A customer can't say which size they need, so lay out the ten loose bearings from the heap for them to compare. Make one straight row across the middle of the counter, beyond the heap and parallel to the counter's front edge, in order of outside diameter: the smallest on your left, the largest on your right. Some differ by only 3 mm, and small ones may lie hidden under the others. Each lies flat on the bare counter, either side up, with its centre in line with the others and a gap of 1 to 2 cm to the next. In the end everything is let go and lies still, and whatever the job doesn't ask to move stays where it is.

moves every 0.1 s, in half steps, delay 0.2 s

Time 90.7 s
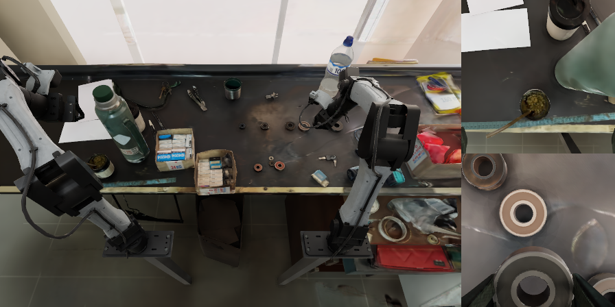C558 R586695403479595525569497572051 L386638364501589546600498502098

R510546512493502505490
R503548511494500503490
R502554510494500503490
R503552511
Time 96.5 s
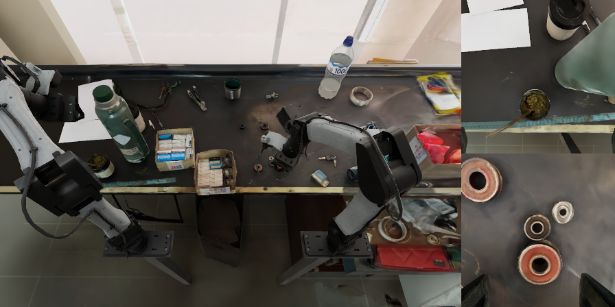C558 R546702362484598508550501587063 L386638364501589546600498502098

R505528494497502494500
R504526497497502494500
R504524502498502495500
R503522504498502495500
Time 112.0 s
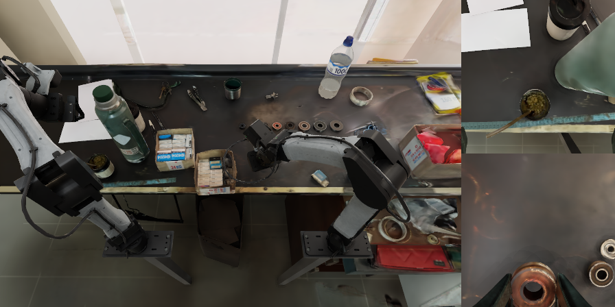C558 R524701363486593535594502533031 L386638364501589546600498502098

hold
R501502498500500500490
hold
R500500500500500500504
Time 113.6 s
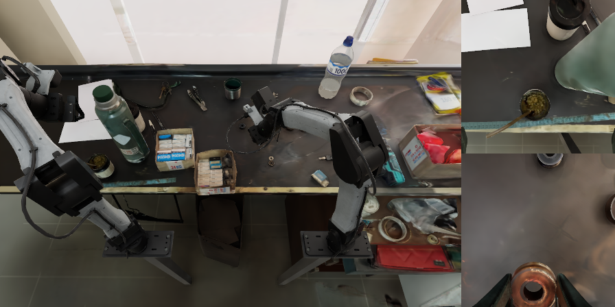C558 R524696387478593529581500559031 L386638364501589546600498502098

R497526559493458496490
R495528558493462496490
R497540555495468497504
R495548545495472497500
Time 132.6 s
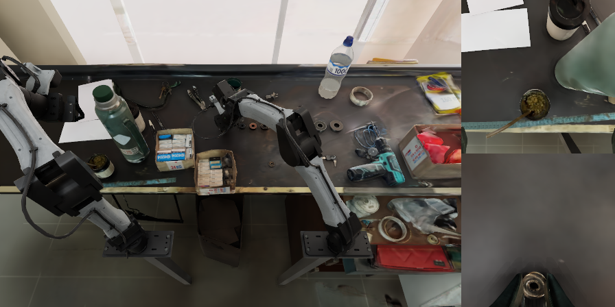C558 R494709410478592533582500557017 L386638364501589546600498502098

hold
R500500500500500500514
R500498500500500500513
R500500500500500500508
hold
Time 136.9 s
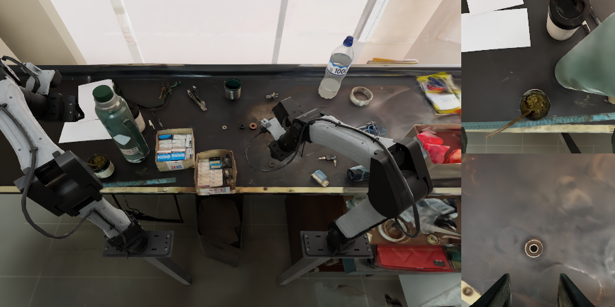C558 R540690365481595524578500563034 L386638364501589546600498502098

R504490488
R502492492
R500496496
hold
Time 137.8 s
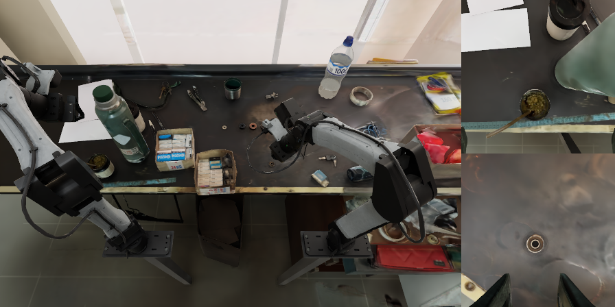C558 R540689363480595524577500563035 L386638364501589546600498502098

R492564507
R494558503
R496558498495500497500
R495552502
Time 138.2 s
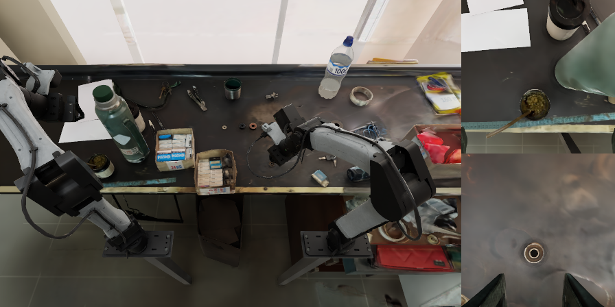C558 R540695364479594527577500563041 L386638364501589546600498502098

R496552500
R496548498495500497500
R496542498495500497500
R496536500
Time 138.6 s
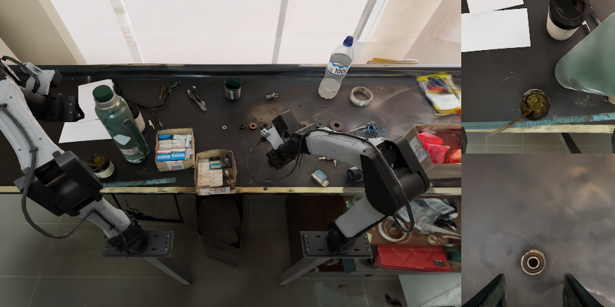C558 R540702365479594527577500563041 L386638364501589546600498502098

R496534498
R495532502
R495532504
R494532508
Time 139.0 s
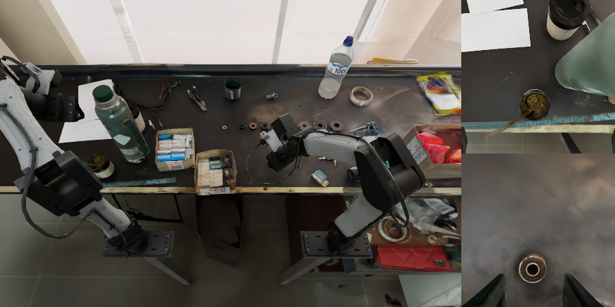C558 R540705365479594526577500563041 L386638364501589546600498502098

R495526504
R497520501
R497514501
R496514503
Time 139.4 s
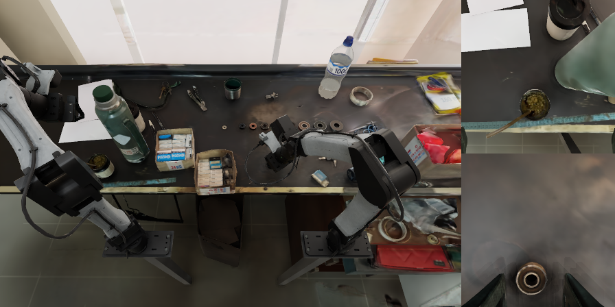C558 R539708365479594526577500563041 L386638364501589546600498502098

R496514503
R496514503
R497510501
R496504503
hold
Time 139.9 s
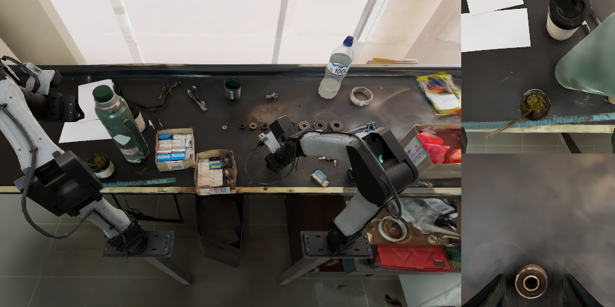C558 R539709365480595525577500563041 L386638364501589546600498502098

hold
hold
R499500502500500500473
R499500502500500500473
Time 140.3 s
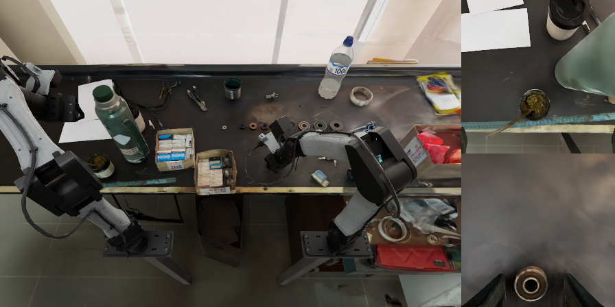C558 R539710365480595525577500563041 L386638364501589546600498502098

R498500499500500500487
R498500499500500500494
R500500500500500500494
R500500500500500500494
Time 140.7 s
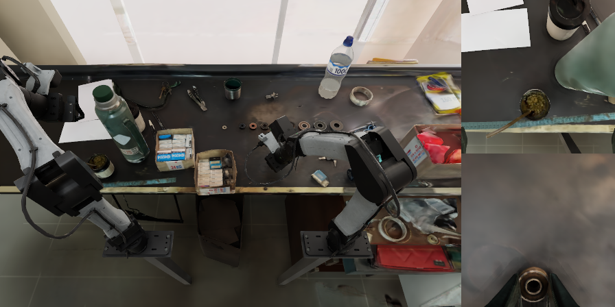C558 R539710366480595525577500563021 L386638364501589546600498502098

R499492502502500501504
R498482504504500502500
R496466507507500504500
R494450511511500506500
R493440514514500507500
R490432520517502511500
R492446516514502507500
R494460511511502506500
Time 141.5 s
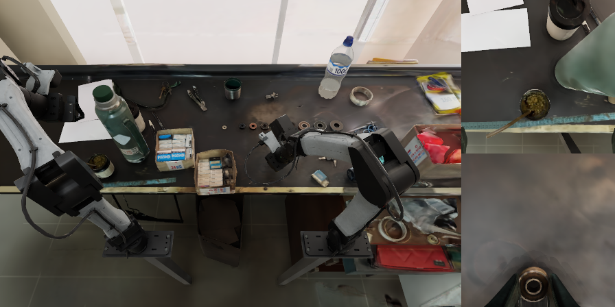C558 R539707366479594526577500564021 L386638364501589546600498502098

R497470510507502504500
R500470509507502504500
R499470511507502504500
R497470510507502504500
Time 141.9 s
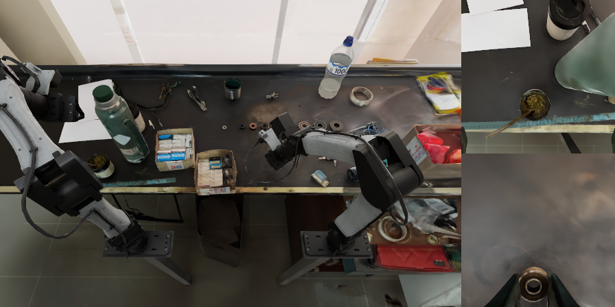C558 R538705366478594528577499564021 L386638364501589546600498502098

R497474510507502504500
R501484507
R503494504
hold
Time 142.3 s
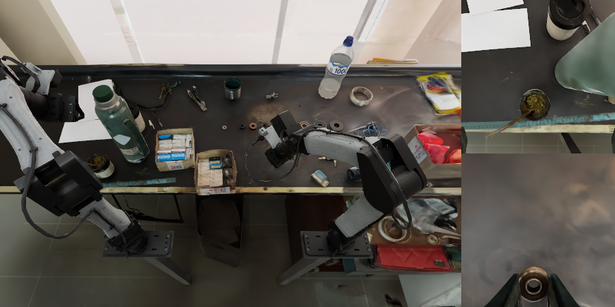C558 R538701367476592530577499564021 L386638364501589546600498502098

hold
R484498514500496500500
R466494527498492499500
R445496541497484496500
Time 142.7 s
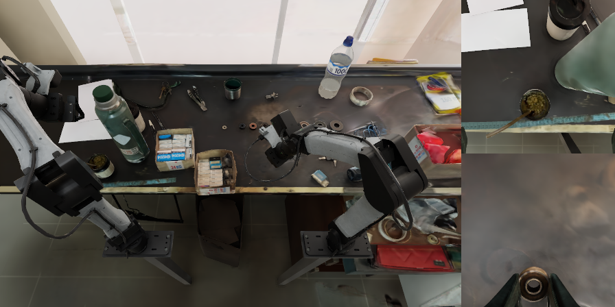C558 R537700367476592531577499564021 L386638364501589546600498502098

R433510542492476494500
R433514538492472494500
R431514538492470494500
R428512539492466494500
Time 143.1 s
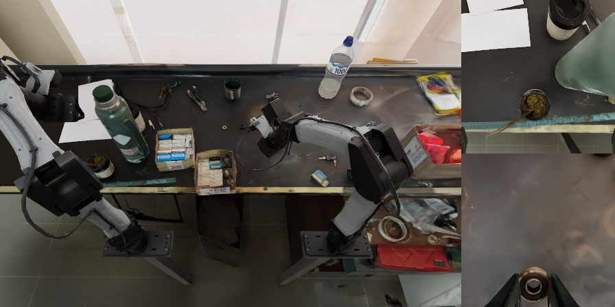C558 R529697376475592530574498567021 L386638364501589546600498502098

R427514541491464495500
R431518546491466495500
R435520552493466496500
R438522554493468496500
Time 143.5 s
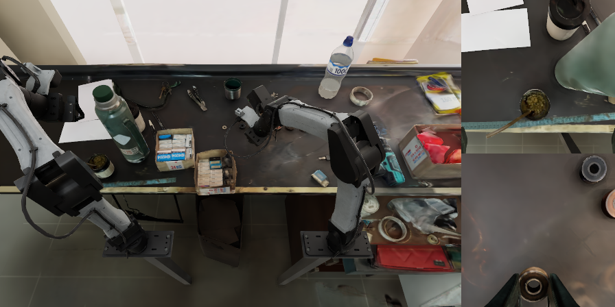C558 R519695384474594524565499576021 L386638364501589546600498502098

R447528558493474496500
R455532565494482499500
R464534565496486500500
R472548558494490499500
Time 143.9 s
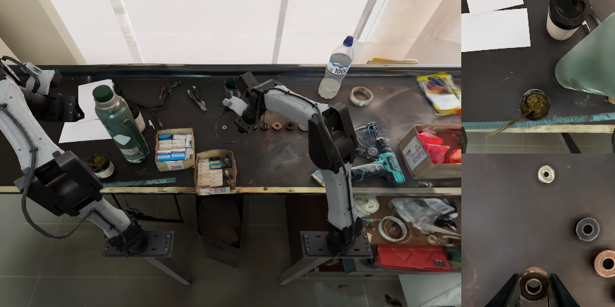C558 R510693395473594519556499583021 L386638364501589546600498502098

R481558551494492499500
R487564543494494499500
R493556521493494496500
R497558510493494496500
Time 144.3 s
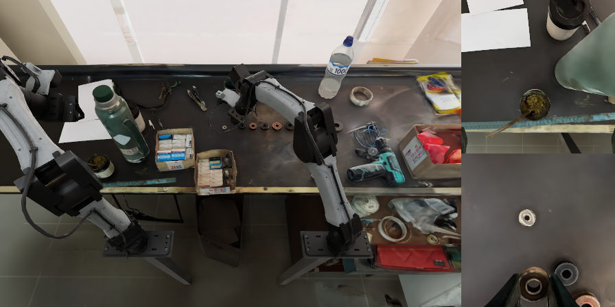C558 R504695406472594519553499585021 L386638364501589546600498502098

R497558505494494499500
R497562505494494499500
R497564505494496499500
R501564503492496498500
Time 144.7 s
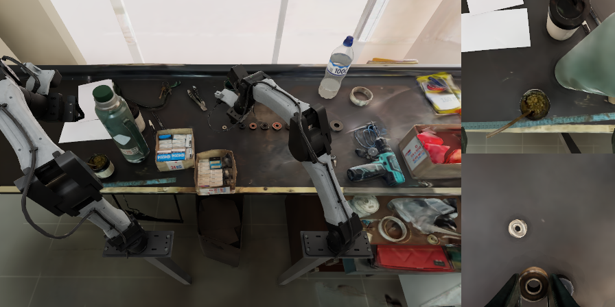C558 R503698408472594519553499585021 L386638364501589546600498502098

R501562503492496498500
R500562500492496498500
R499560502494496499500
R499554502494496499500
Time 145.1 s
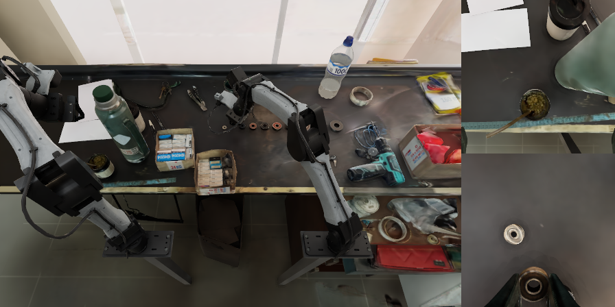C558 R503702409472594519553499585021 L386638364501589546600498502098

R504552497492496498500
R505552496493496496500
R505548496492496498500
R505546496492496498500
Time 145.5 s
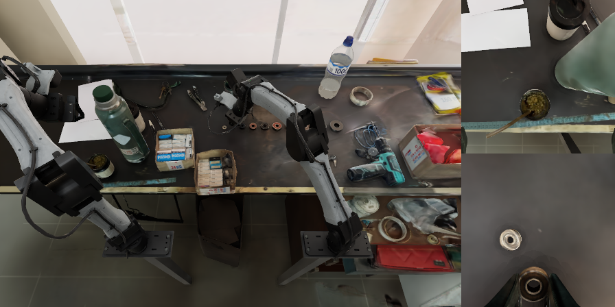C558 R502703410472594519553499585021 L386638364501589546600498502098

R505546496492496498500
R505542496493496496500
R502526496
R499510497
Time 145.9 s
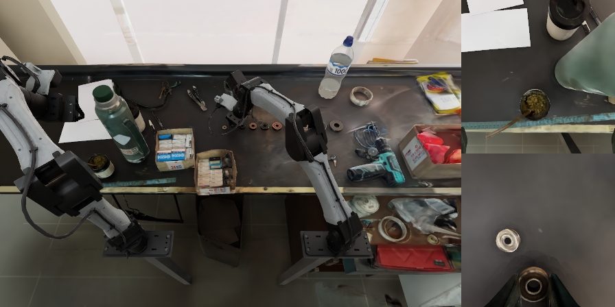C558 R503707410472595517552500585021 L386638364501589546600498502098

hold
R498494499
R498496499
R499496502
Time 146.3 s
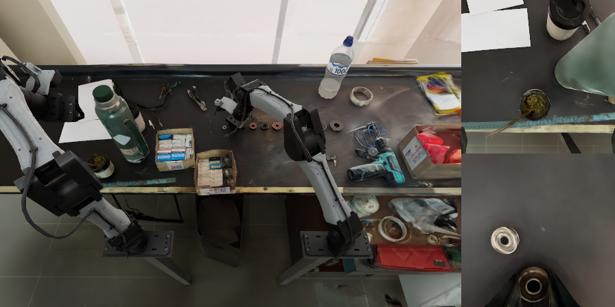C558 R503709409473595515551501586021 L386638364501589546600498502098

R499496502
R499496502
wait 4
R500500500500500500514
R501502498500500500510
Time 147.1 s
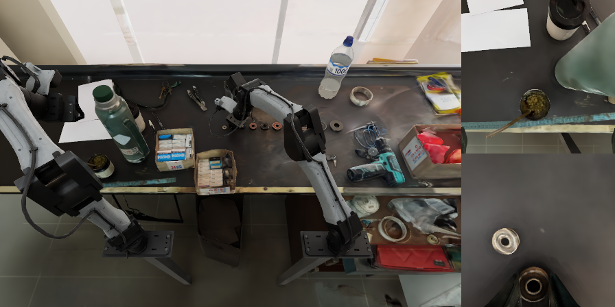C558 R503709410472595515551501586021 L386638364501589546600498502098

R501502498500500500505
hold
hold
hold
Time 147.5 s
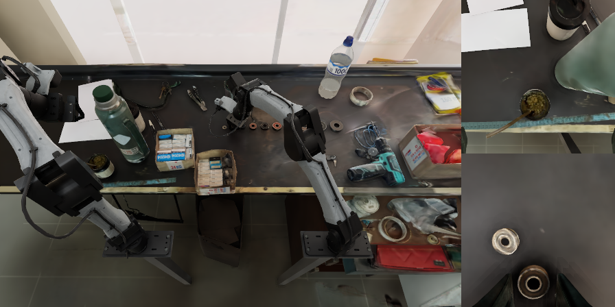C558 R503709410472595515551501586031 L386638364501589546600498502098

hold
R500486500504500502500
R498470504505500503500
R495438506510500507500
R493408510515500510500
R505374507515510510505
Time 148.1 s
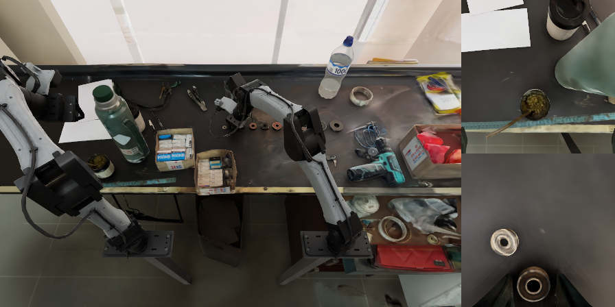C558 R503709410472595515551501586031 L386638364501589546600498502098

R520346506515520510505
R543342504515534510513
R562348507516544508510
R579370500512552506514
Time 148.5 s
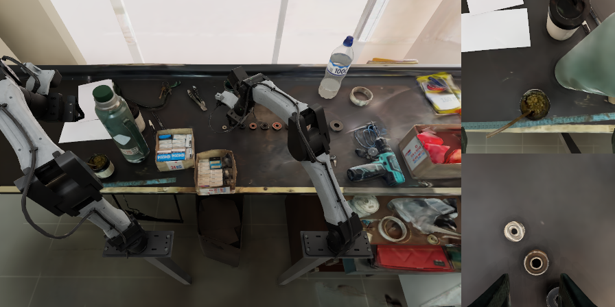C558 R504698409471594519553500584038 L386638364501589546600498502098

R585392497509556505510
R585408492507556504514
R582412493507558504510
R582410493507558504514
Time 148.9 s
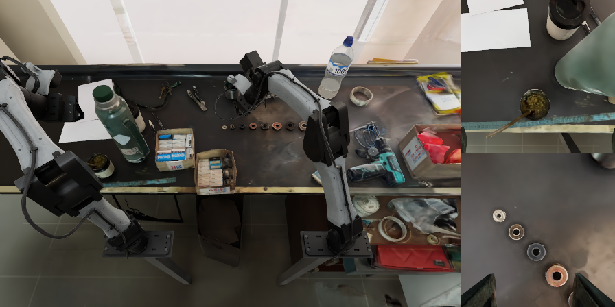C558 R514681409473592529571498571057 L386638364501589546600498502098

R583408491509558505509
R584408489509558505513
R585408488510558503510
R587406489510558503513
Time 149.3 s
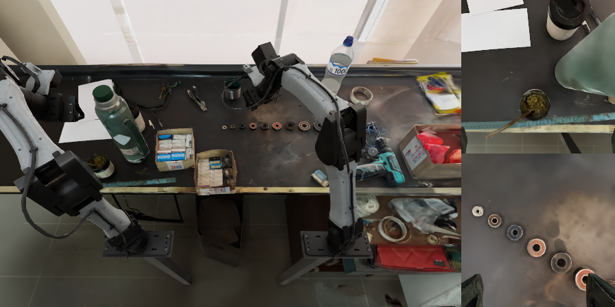C558 R525671408480591536586499551075 L386638364501589546600498502098

R589404489512560504509
R590394495515558506511
R589384497520554506507
R581386497520546506500
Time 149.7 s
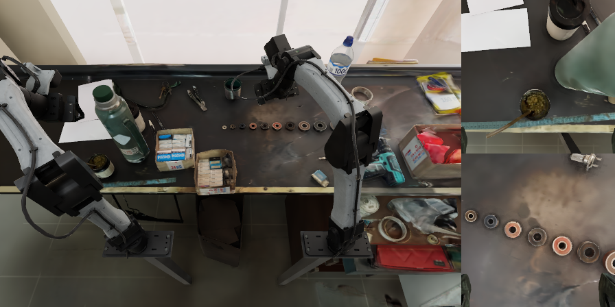C558 R537663405491592538596498527092 L386638364501589546600498502098

R570396496518540505500
R554414496516530504500
R545428496515520501500
R531446496513514500500
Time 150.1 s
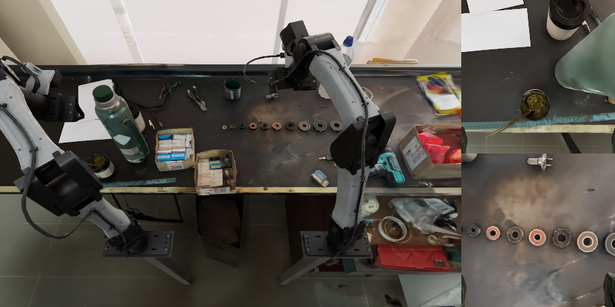C558 R548652405498591542600499507097 L386638364501589546600498502098

R522454496512510499500
R516456495512508499500
R516456495512508499500
R514458494511508501500
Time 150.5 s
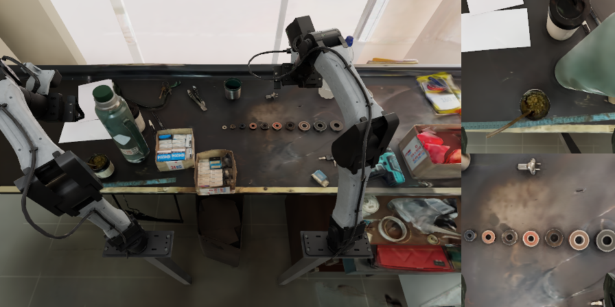C558 R550650405499590543600499503097 L386638364501589546600498502098

R514460494511508501500
R513464496511506501500
R511472497509504500500
R505484498
